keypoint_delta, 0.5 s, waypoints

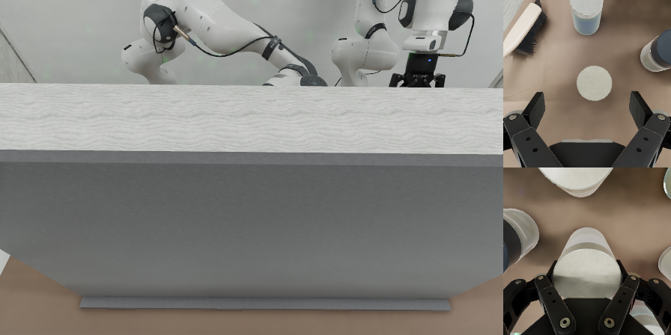R 147 781 579, -2 100 0, -99 -2 -15, 78. L 483 606 679, 0 88 -47, -100 0 0, 88. Camera 879, 1 80 60, 100 -1 0

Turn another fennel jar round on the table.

R501514499463499501544502504 L500500500
